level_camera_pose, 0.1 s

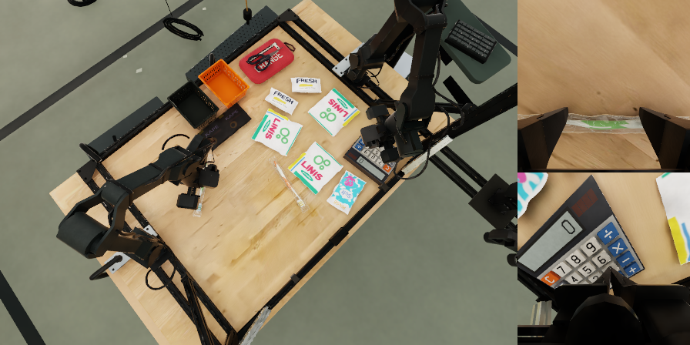R 397 850 326, 1 100 2, -22 -1 98, 0. L -206 872 183, -1 100 -1, 13 1 99, 77. Camera 888, 0 97 25, 100 0 0
R599713332501600502478499598000 L448718296499600499513501599077

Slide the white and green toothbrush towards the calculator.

R599713332501600501478499598000 L460718293499600499503501600078
